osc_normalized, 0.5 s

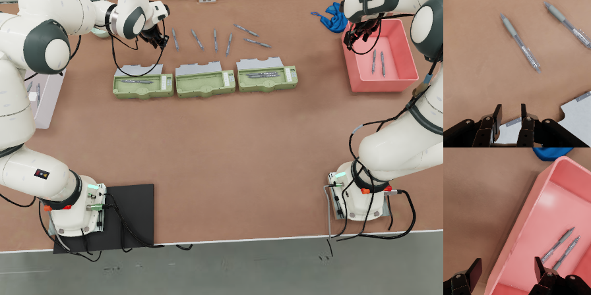R 543 -602 141, -4 -15 -99, 41 -90 12, 73. L 627 228 80, 14 -9 -99, -38 -92 3, 30. Camera -247 -3 1105, 35 -2 -94, -5 -100 0

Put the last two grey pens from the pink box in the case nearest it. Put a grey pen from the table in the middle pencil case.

[0.014, -0.373, 0.001, -0.016, -0.033, -0.284, -0.64, 0.146, -0.109, -0.032, -0.044, 0.017, 0.275, 0.32]
